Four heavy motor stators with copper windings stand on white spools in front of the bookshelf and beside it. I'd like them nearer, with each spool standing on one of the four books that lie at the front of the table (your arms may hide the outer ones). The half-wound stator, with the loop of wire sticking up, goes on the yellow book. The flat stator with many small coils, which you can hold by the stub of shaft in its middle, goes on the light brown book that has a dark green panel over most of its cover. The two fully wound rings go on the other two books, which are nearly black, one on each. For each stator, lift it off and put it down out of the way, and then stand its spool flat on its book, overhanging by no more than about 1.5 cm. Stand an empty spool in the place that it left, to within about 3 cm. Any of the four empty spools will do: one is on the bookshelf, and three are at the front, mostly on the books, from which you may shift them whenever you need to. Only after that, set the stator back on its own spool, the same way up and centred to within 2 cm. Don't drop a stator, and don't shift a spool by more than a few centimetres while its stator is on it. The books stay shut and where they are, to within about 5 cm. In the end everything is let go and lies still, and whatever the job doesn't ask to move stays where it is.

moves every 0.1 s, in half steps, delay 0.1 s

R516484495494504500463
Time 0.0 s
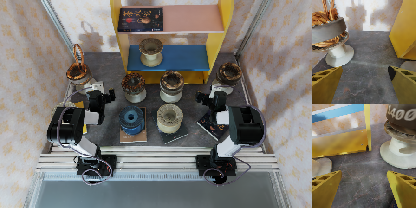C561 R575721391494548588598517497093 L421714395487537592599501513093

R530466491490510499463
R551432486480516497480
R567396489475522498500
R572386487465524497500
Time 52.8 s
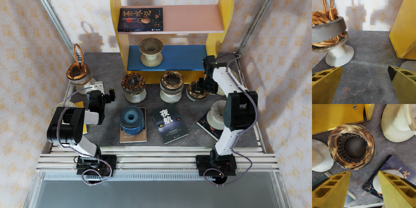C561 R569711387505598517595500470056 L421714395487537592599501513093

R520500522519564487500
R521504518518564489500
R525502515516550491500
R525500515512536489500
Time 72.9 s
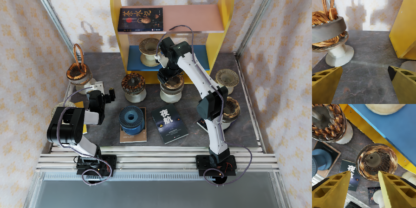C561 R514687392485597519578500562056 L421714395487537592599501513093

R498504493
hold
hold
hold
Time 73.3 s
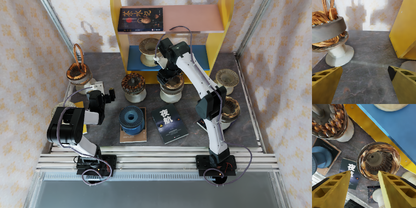C561 R514687391486597517577500564056 L421714395487537592599501513093

hold
R494520498
R489540494502498501500
R486558497
R483538511508500507500
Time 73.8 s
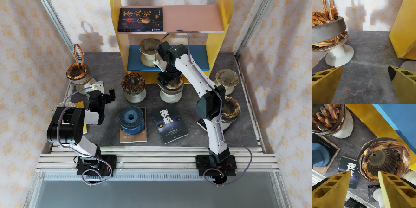C561 R514698388491599509576501565056 L421714395487537592599501513093

R481506525517502512500
R485488526519502513500
R488488521518502510500
R490490516516502510500
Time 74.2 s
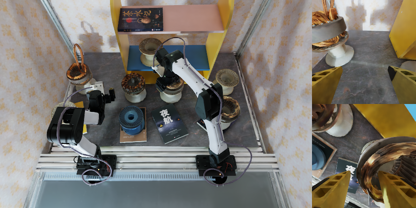C561 R513703390489599510576501565056 L421714395487537592599501513093

R493490515514502509500
R493486515514502509500
R491484514514502509500
R493486515512502508500
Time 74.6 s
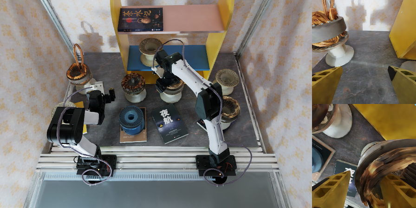C561 R512706391489599511576501565056 L421714395487537592599501513093

R494488513512502508500
R494484511512502508500
R495484509510502508500
R495476509510502508500
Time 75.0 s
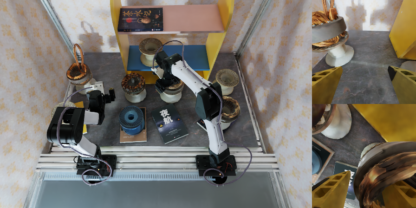C561 R512708391489599512576501565056 L421714395487537592599501513093

R495474509510502508500
R497474508510502508500
R497474508510502508500
R498476506511502506500
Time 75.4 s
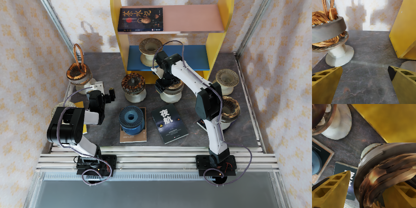C561 R511707391487598513576501565056 L421714395487537592599501513093

R498480506507502504500
R499488504
hold
hold
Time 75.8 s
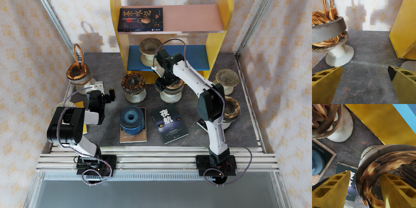C561 R511704392485598516576501565056 L421714395487537592599501513093

hold
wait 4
R501502503500500500460
R501502503500500500460
R502502501500500500463
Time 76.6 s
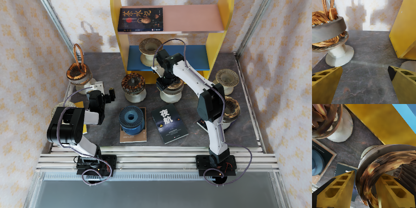C561 R511704391485598516577501564031 L421714395487537592599501513093

R499502504503498499471
R499502504503498499471
R499502504503498499471
R499480502
R498458499
R497436495
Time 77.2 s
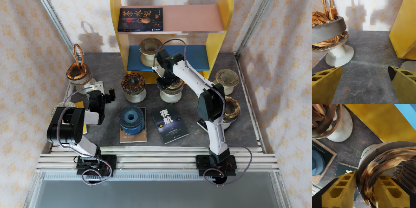C561 R511704391486598515577501564031 L421714395487537592599501513093

R499416491
R499420489
R499422491509498503490
R501426498513498505490
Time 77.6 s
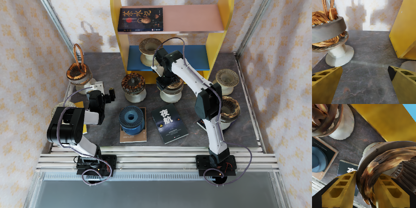C561 R511703389487599509577504564031 L421714395487537592599501513093

R500426506518500504490
R499426508518500504490
R499426510517500506490
R498428512520500505490
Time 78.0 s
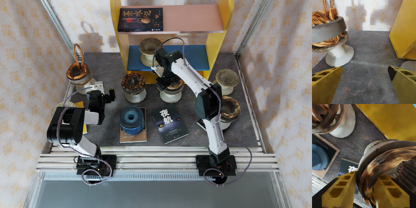C561 R511702387488599506576506564031 L421714395487537592599501513093

R497436522523500506490
R497448527521502505490
R500456523520502505490
R502462520518502504490
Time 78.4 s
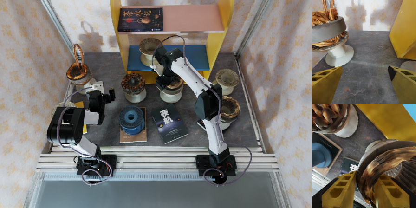C561 R510698388486599509576505565031 L421714395487537592599501513093

R506470515514502503490
R502474511512502502490
R501474509511500504490
R499476508509500503490
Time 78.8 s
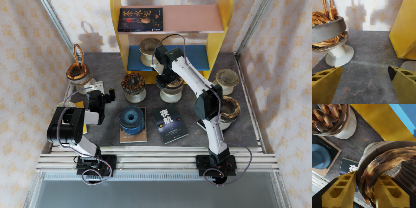C561 R511697389487599511576502565031 L421714395487537592599501513093

R499482508507500504490
R498494506
R498504506
R496508505
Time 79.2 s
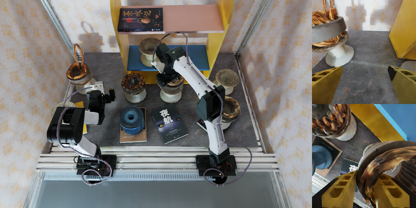C561 R511694389485598515576502565031 L421714395487537592599501513093

R496508505
R497508503
R497508503
R497508501
R497508501
R497508501
R497508501
R515508494498502499490
R531508489498504499490
R558510479498510499490
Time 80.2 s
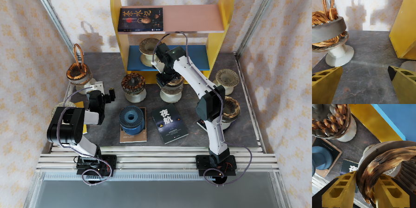C561 R511694390485598516576501565031 L421714395487537592599501513093

R584504469496514499490
R577490473498514499490
R580480481500516500490
R579482485502516501490
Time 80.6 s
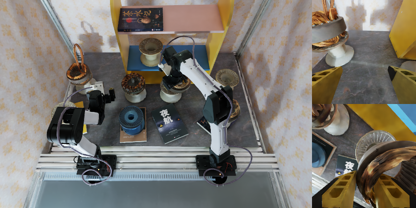C561 R522695388487598515581502559031 L421714395487537592599501513093

R574494481500516500490
R583504486497518497490
R590510497495522496490
R573512502494518498490
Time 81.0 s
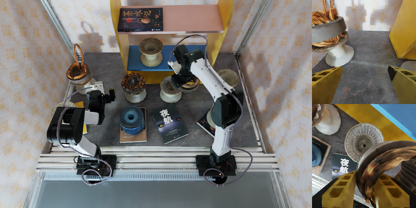C561 R533693387488598518586502551031 L421714395487537592599501513093

R571520507494518498490
R569528509496518499490
R563546502496516499490
R560560497494516498490
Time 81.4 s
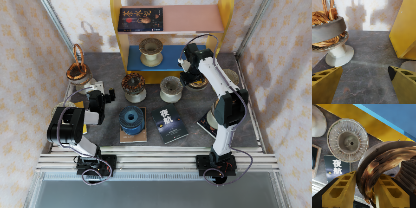C561 R544696391490598519591501541031 L421714395487537592599501513093

R553574486494512498490
R546582482494510498490
R536572481498508499490
R530568481500506500490
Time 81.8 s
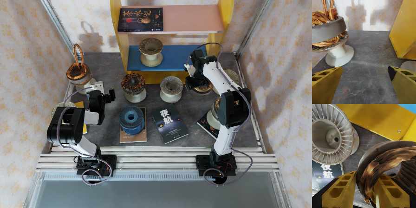C561 R552708389492598516594502535031 L421714395487537592599501513093

R525562483502504501490
R520556486502504501490
R517552487
R513548487
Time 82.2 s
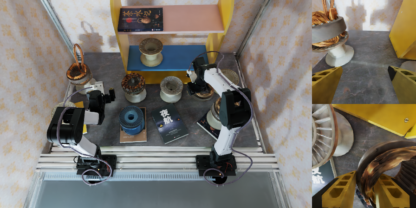C561 R554717388493598517594501533031 L421714395487537592599501513093

R511542485
R510536484
R510534484
R508534484
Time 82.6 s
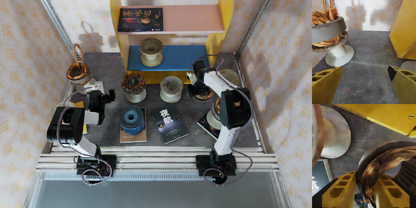C561 R555720388492598519595501532031 L421714395487537592599501513093

R508536482
R509540480492502499490
R510542478492502499490
R510540478492502499490
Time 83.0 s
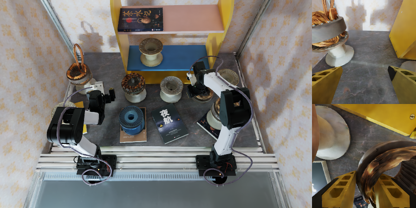C561 R555722388492598520595501532031 L421714395487537592599501513093

R510538478492502499490
R509532480490502499490
R509530480490502499490
R508528482492502499490
